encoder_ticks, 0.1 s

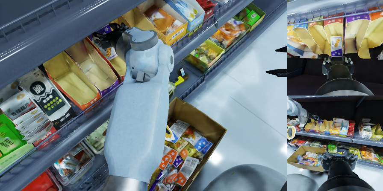R joints -113 77 72 135 19 -32 -37, 297 -340 612, 79 19 -59, 24 -97 0, 103. L joints 10 -68 30 -87 110 -22 47, 721 -2 680, 90 -18 -39, 18 98 -4, 57. Camera 228 291 1179, 38 -37 -85, -69 -72 0
767,2920,2864,3585,2263,1685,1626,103,2160,1270,2392,1053,3299,1801,2583,57

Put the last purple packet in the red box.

767,2920,2864,3585,2263,1685,1626,103,2148,1181,2393,1136,3317,1816,2693,52
